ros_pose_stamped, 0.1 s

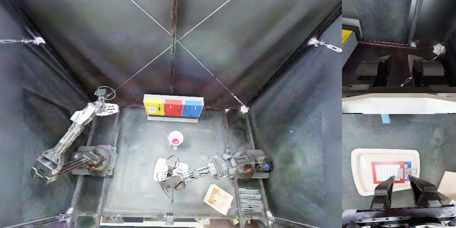R -82 -27 51, 28 -25 -93, -18 -96 21, 40. L 253 376 275, 38 -2 -92, -9 99 -6, 30. Camera -177 9 1139, 44 0 -90, 2 -100 1
right_pose: {position: {x: -0.0825, y: -0.0275, z: 0.0505}, orientation: {x: 0.978, y: -0.072, z: 0.154, w: 0.118}}
right_gripper: {position: 0.0402}
left_pose: {position: {x: 0.2531, y: 0.3761, z: 0.2749}, orientation: {x: -0.051, y: 0.980, z: -0.021, w: 0.193}}
left_gripper: {position: 0.0295}

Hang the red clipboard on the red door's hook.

right_pose: {position: {x: -0.0764, y: -0.0281, z: 0.0437}, orientation: {x: 0.976, y: -0.079, z: 0.157, w: 0.125}}
right_gripper: {position: 0.0404}
left_pose: {position: {x: 0.2531, y: 0.3762, z: 0.2747}, orientation: {x: -0.051, y: 0.980, z: -0.021, w: 0.193}}
left_gripper: {position: 0.0300}
